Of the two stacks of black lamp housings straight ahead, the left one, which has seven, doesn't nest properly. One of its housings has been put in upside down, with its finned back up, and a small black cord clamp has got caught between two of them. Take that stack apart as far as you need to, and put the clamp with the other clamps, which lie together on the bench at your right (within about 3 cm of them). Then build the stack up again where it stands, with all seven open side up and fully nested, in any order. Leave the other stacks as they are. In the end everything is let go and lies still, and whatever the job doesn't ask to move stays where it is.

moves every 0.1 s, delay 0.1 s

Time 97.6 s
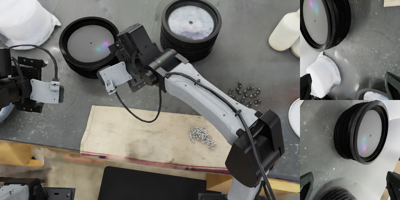C565 R487657353456573552456432559098 L432659337515578561488562423098

hold
hold
hold
hold
hold
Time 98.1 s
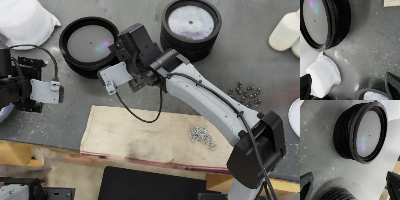C565 R487656352455573552456432558098 L432659337515578561488562423098

hold
hold
hold
hold
hold
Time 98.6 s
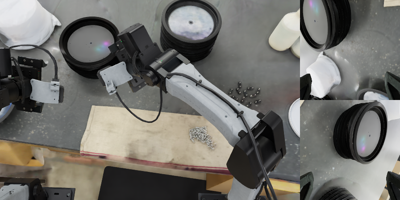C565 R487656352455573552456432558098 L432659337515578561488562423098

hold
hold
hold
hold
hold
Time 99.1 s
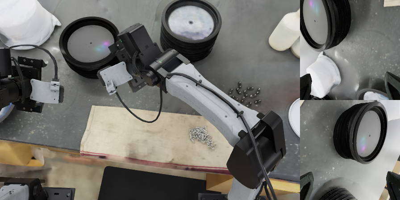C565 R487656352455573552456432558098 L432659337515578561488562423098

done
